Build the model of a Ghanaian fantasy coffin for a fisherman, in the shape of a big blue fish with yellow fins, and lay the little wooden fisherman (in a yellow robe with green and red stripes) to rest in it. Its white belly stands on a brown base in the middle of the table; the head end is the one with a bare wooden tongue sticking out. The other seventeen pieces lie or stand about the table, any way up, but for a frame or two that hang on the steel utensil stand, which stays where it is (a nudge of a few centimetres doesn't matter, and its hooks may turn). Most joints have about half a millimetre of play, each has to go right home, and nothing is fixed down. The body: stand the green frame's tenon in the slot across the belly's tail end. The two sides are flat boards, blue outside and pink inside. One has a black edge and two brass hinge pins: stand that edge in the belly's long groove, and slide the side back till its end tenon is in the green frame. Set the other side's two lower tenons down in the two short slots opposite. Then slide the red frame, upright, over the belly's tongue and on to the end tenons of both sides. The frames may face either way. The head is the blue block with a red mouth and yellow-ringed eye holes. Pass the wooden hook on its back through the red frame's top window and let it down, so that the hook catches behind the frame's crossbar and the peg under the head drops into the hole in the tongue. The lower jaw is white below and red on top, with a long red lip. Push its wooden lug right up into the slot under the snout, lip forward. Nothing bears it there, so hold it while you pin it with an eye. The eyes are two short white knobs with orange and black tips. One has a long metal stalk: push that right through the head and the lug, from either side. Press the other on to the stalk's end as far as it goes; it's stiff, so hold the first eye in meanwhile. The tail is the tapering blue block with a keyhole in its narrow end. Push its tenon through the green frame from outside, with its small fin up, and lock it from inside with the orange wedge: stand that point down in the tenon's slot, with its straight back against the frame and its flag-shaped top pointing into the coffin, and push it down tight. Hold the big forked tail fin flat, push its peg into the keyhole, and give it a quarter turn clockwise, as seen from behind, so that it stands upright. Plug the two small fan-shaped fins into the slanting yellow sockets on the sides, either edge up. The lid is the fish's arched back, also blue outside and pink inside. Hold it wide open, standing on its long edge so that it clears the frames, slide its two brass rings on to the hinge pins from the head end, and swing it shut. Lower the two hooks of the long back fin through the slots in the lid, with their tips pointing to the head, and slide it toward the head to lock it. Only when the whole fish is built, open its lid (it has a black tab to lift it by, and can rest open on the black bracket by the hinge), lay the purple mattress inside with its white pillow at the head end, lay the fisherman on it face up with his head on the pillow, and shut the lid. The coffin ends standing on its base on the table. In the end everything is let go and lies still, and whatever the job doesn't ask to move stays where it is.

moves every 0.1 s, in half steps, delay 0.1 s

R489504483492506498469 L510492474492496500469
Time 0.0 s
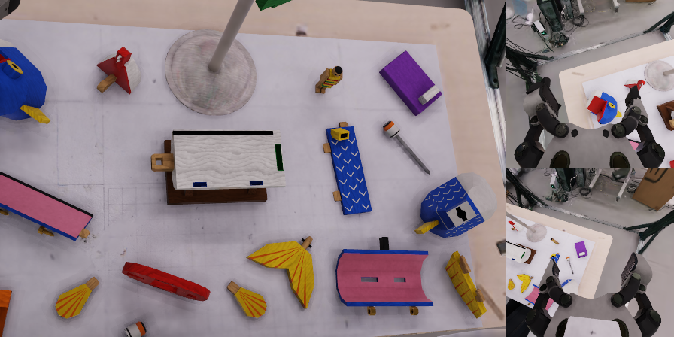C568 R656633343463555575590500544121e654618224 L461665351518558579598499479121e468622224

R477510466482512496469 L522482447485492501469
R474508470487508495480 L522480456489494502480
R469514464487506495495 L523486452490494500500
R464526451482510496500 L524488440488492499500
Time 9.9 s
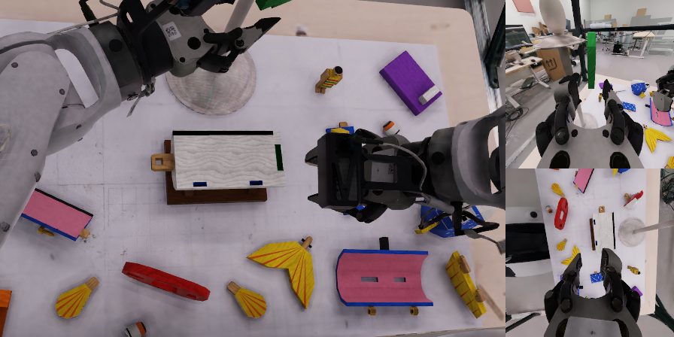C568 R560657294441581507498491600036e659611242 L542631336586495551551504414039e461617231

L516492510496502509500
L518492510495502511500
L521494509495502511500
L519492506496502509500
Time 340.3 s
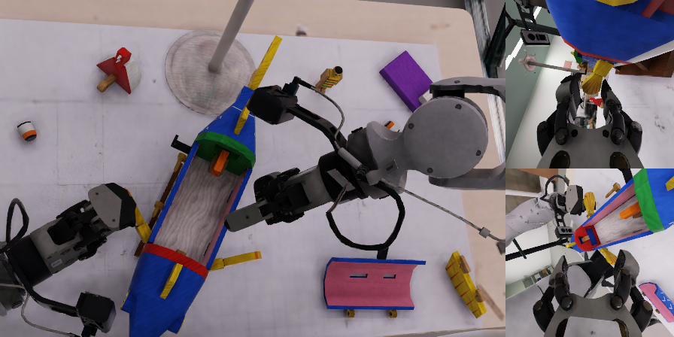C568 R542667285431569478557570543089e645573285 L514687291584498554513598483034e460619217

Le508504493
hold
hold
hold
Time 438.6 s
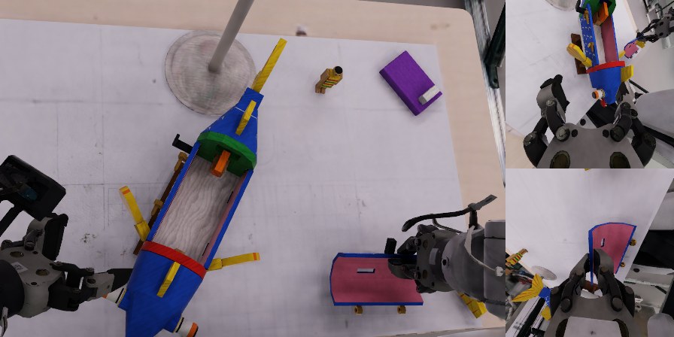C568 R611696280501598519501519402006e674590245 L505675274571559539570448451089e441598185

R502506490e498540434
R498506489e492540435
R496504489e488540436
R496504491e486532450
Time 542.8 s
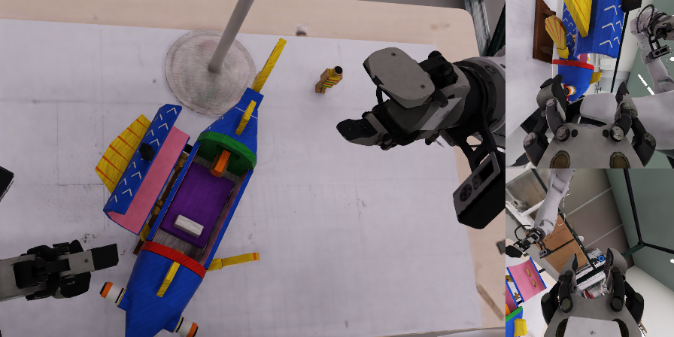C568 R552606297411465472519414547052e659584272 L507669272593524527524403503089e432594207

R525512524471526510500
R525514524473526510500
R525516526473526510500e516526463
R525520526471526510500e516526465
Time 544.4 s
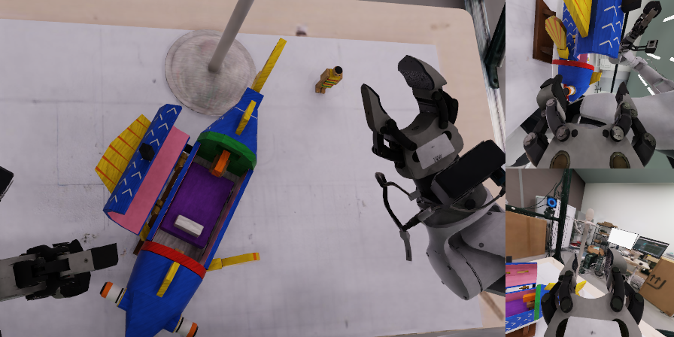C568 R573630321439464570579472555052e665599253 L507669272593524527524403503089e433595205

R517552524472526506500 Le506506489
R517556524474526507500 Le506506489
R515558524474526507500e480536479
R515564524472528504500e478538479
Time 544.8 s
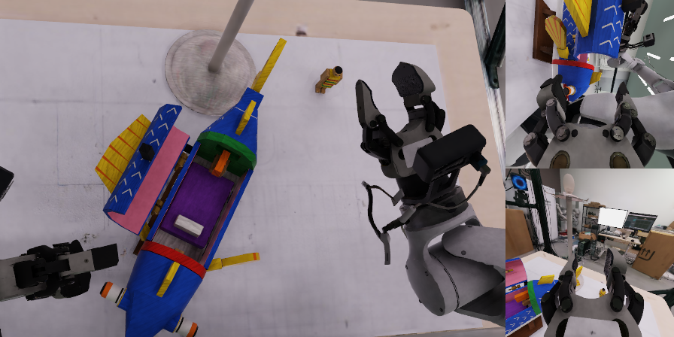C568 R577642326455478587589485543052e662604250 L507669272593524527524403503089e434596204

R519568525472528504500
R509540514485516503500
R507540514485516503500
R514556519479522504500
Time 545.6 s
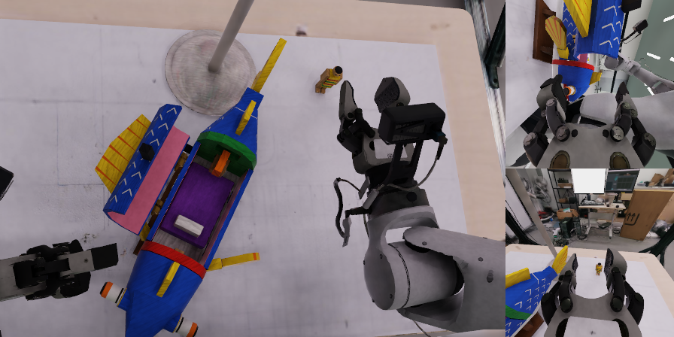C568 R584664334483505598598497517052e653613247 L507669272593524527524403503089e434596204

R506548511485518503500 Le506506489
R511564517481522502500
R507552514483518502500
R504550511487514503500
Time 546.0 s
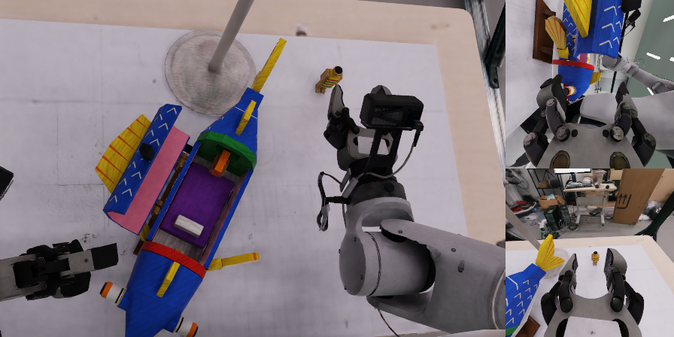C568 R586675336496517598600500504052e646619245 L507669272593524527524403503089e435597203

R508554512489512502500
R506552510490510500500
R504540509494508501500
R502532509498506502500e473514492
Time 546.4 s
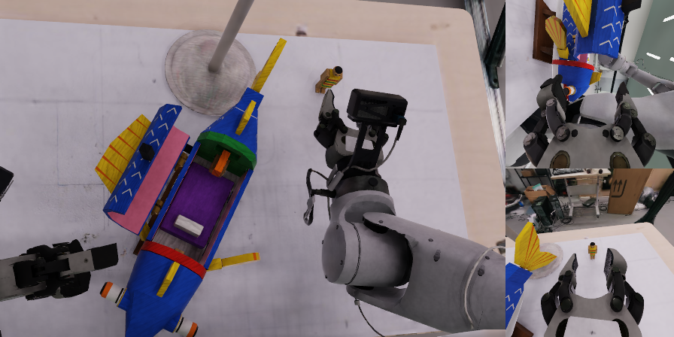C568 R587684338503524597600500497052e641622246 L507669272593524527524403503089e435597203

R501526506
R502524502
R502518502 Le506506491
R501514504 Le506506489
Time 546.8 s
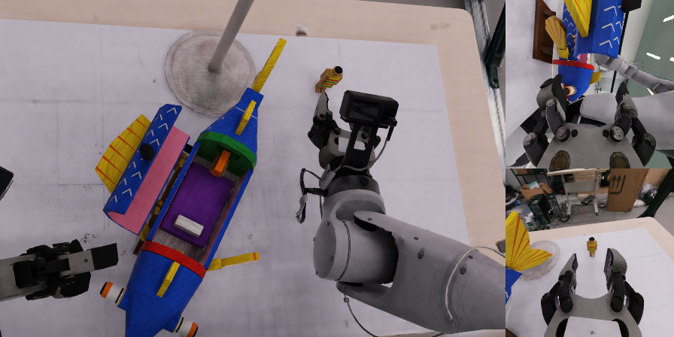C568 R587690339505525597600501495052e636624245 L507669272593524527524403503089e435597203

R501514504
R501512504
R501512504
R501506504
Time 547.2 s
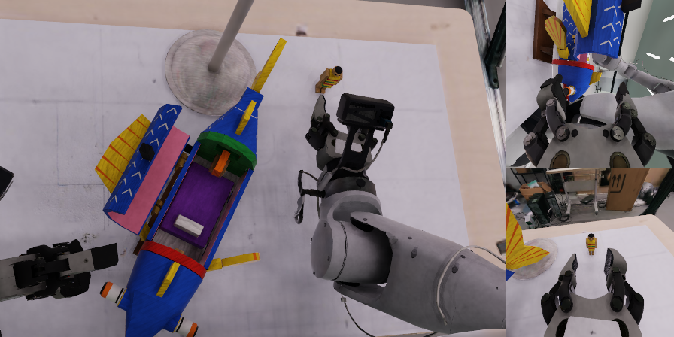C568 R588693340505525597600501495052e634624245 L507669272593524527524403503089e435598202

hold
R500498502
R500498502
R500498502
R501498504
R501498504
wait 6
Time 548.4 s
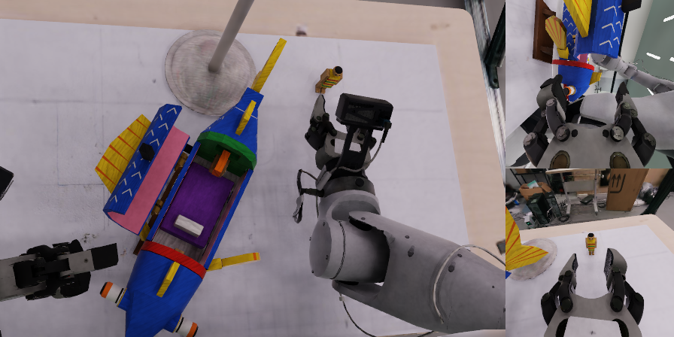C568 R588694340505525597600501494052e632625245 L507669272593524527524403503089e435598202

R499502512
R501506523
R502506529
R502508529
R502506527
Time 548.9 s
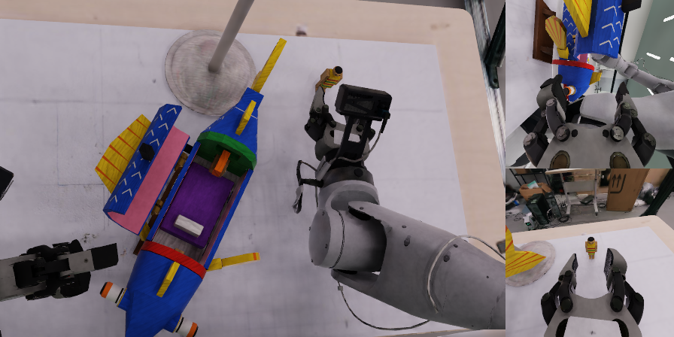C568 R588695345505525597600501494052e630625247 L507669272593524527524403503089e435598202

R501506523
R500506518
R500504510
R500502510
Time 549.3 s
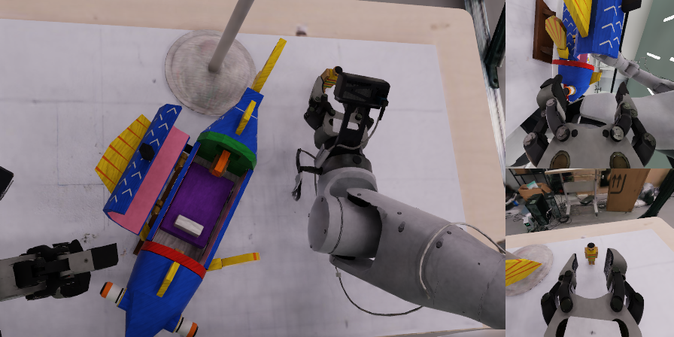C568 R588696349505525597600501494052e627624250 L507669272593524527524403503089e435598202

R499504512
R501504515
R501506513
R500504508
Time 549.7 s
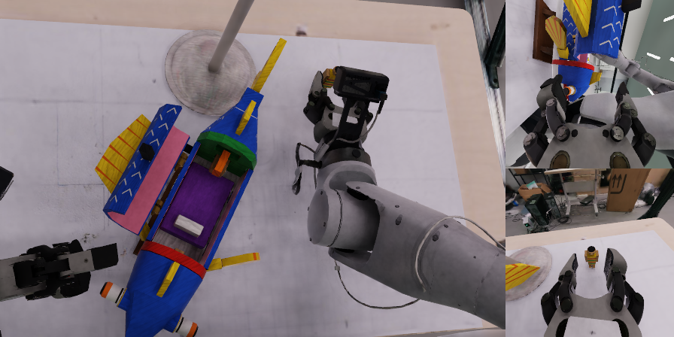C568 R589697351505525597600501494052e625624251 L507669272593524527524403503089e435598202

R500502502498500500460
R498502500498500502460
R500500500500500500460
R502500500500500500475
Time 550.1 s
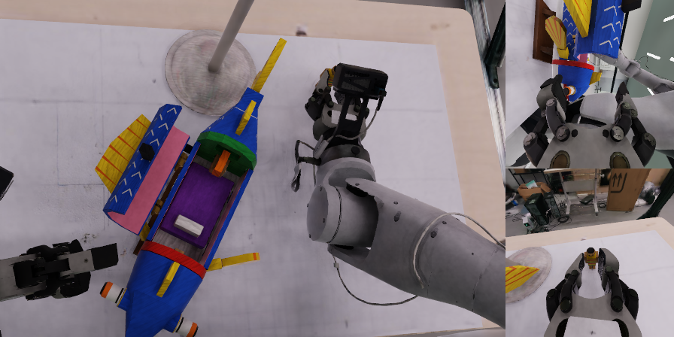C568 R588697352505525597600501494025e625624252 L507669272593524527524403503089e435598202

R502500500500500500475
R500500500500500500475
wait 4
R500486500
R502472500
R500466498498496498490
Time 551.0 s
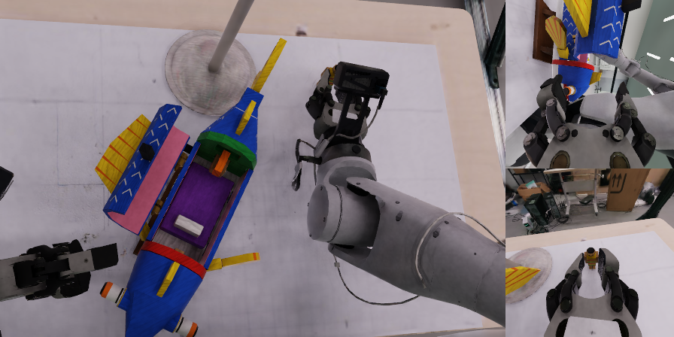C568 R588695352506525597600501494025e626623252 L507669272593524527524403503089e435598202

R501466496498494498490
R492462490498486489490
R487462485498478483490
R482458480496470479490
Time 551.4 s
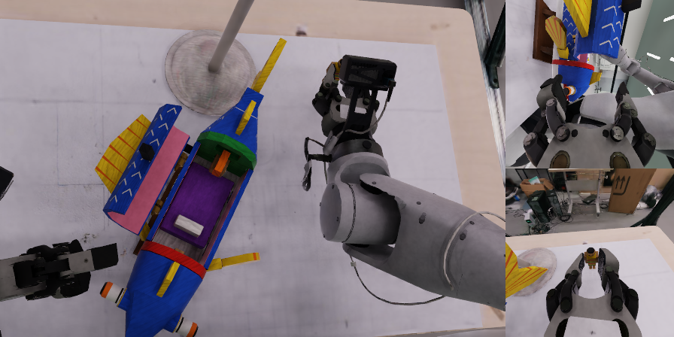C568 R587688351500527596600496501025e636620253 L507669272593524527524403503089e435598202

R482456478495468476490
R481454475495468476490
R479454475495468476490
R475456472495468474490
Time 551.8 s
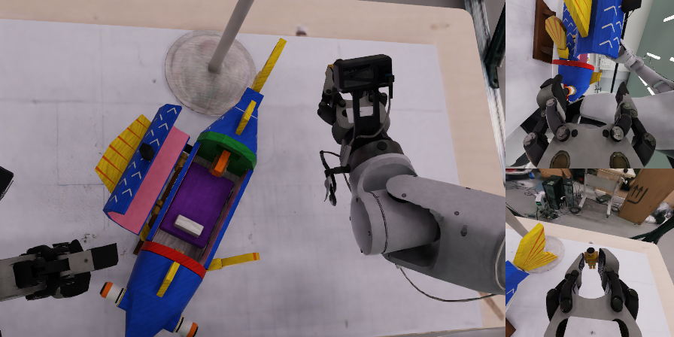C568 R583681347486532594596482520025e647613257 L507669272593524527524403503089e435598202

R475456472497468475490e541450517
R474458470497468477490e538454513
R476464468495470478490
R472464467495470476490
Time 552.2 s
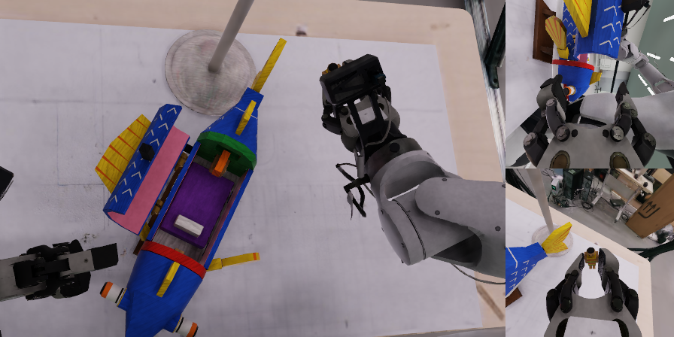C568 R576673339470540586582465545025e656601262 L507669272593524527524403503089e435598202

R472462467495470476490
R468464466495468476490
R468466466497468477490e516460512
R469468464497468477490e512466509
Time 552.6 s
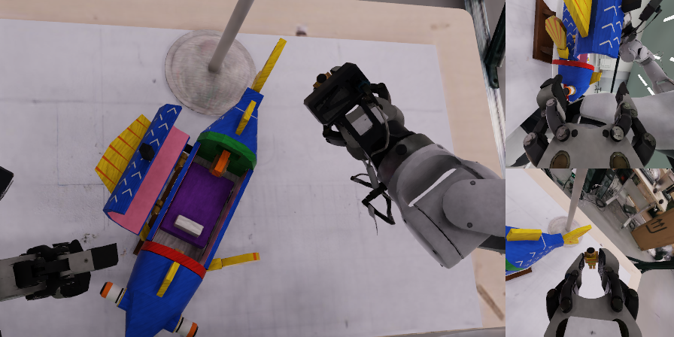C568 R570667332459550576563455564025e659591267 L507669272593524527524403503089e435598202

R469472463495470476490
R469474464495470476490
R465474464495470478490
R463476463496468479490
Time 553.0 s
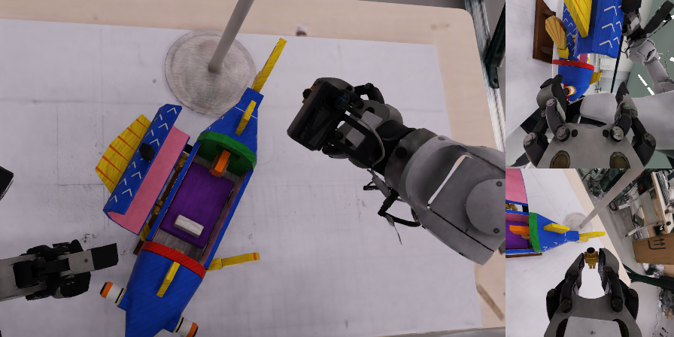C568 R564663324453561564538449577025e660584270 L507669272593524527524403503089e435598202

R461478463496468479490
R463482461495468476490
R462482461495468476490
R461484463496468479490
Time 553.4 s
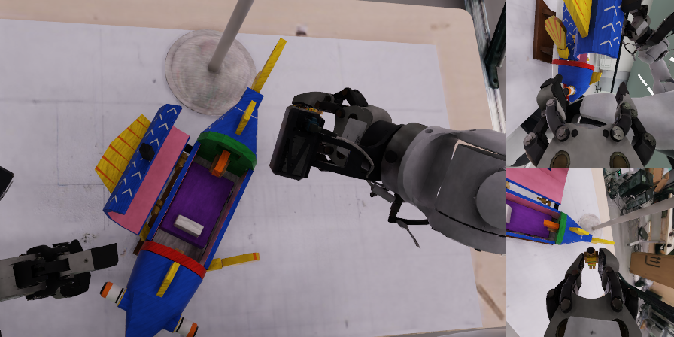C568 R557659316452572550511449585025e657578275 L507669272593524527524403503089e435598202

R462488461496468479490
R463492461495468476490
R462494461495468476490
R463496465497468477490
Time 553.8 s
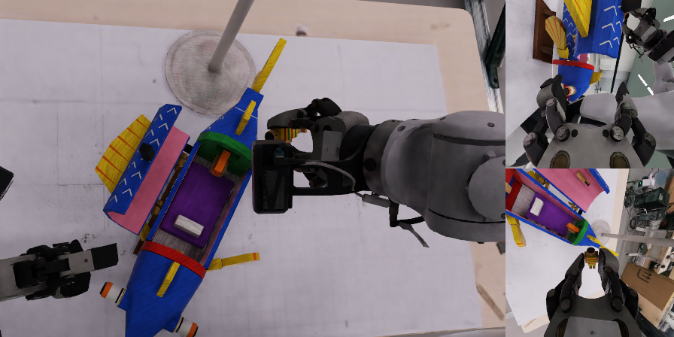C568 R550658308455582535482453586025e650573282 L507669272593524527524403503089e435598202

R465498466497468477490
R464500468495468478490
R464502468495468478490e441492526
R468506470497470477490e438496523
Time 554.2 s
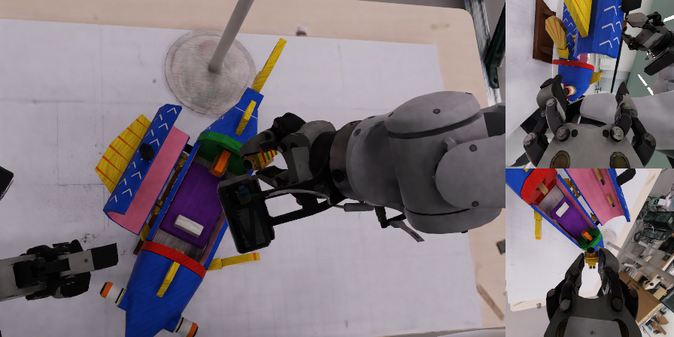C568 R544659300463590522455462581025e639570288 L507669272593524527524403503089e435598202

R466508468497470477490
R468512468495468476490
R467514472495468478490
R471518475497468477490
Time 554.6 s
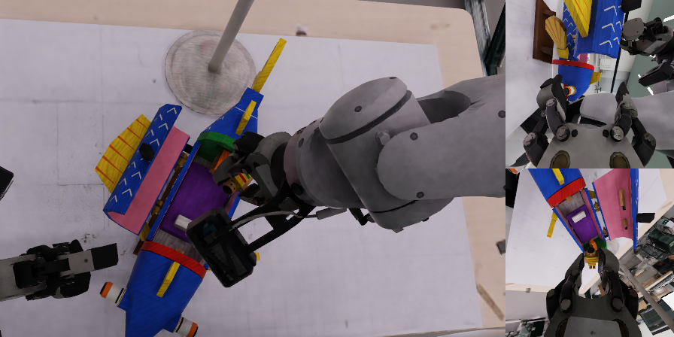C568 R539661294474596512435473571025e628569291 L507669272593524527524403503089e435598202

R475522474497468477490
R475524474495470476490
R478524479495474478490
R483516486497482487490
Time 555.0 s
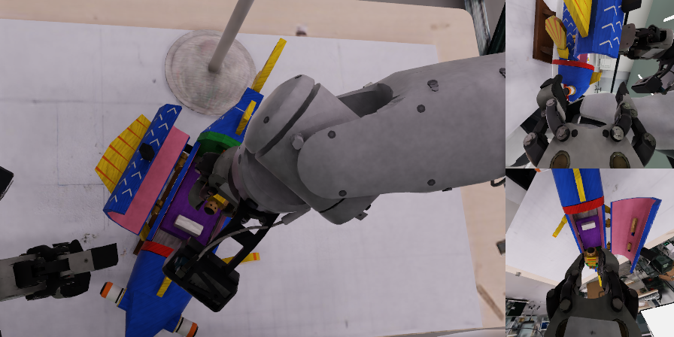C568 R534665289491600504416490553025e611568293 L507669272593524527524403503089e435598202

R489516485498484489490
R494518489498484489490e454486496
R492518488498486489490e452480496
R498508500502492492490
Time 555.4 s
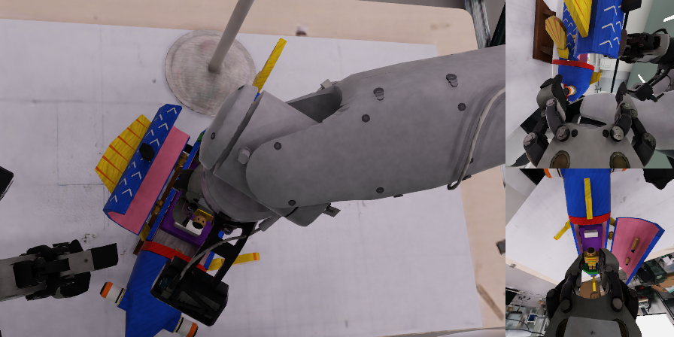C568 R532668286499600501410498543025e602567292 L507669272593524527524403503089e435598202

R498508500
R500514500
R502518498e484488499
R503518497e480484498
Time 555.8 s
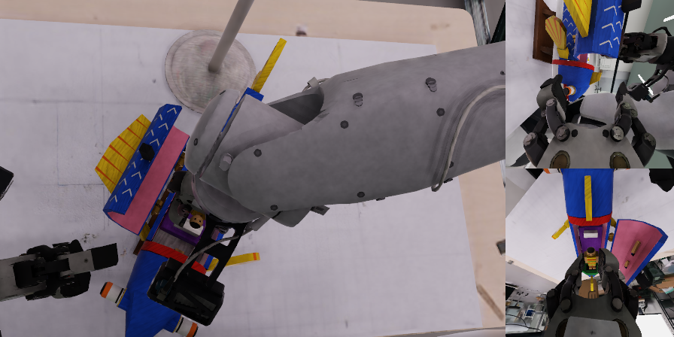C568 R532670285500600501409500541025e599566292 L507669272593524527524403503089e435598202

R503508503
R502504502
hold
hold
